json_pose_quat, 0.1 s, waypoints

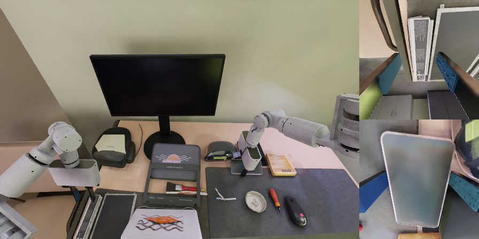R 522 -328 17, 1 0 -100, 100 -4 1, 87. L 359 369 92, -26 2 -97, -7 -100 0, 54. Base. Camera 59 -1 788, 73 -3 -68, -4 -100 0
{"right": {"position": [0.522, -0.328, 0.017], "rotation": [0.003, 0.721, 0.693, 0.004], "gripper": 0.087}, "left": {"position": [0.359, 0.369, 0.092], "rotation": [0.005, -0.991, 0.037, 0.132], "gripper": 0.054}, "base": [0.000, 0.000, 0.000]}

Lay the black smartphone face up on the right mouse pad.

{"right": {"position": [0.506, -0.323, 0.050], "rotation": [0.004, 0.721, 0.693, 0.003], "gripper": 0.047}, "left": {"position": [0.359, 0.368, 0.092], "rotation": [0.002, -0.990, 0.040, 0.135]}, "base": [0.000, 0.000, 0.001]}
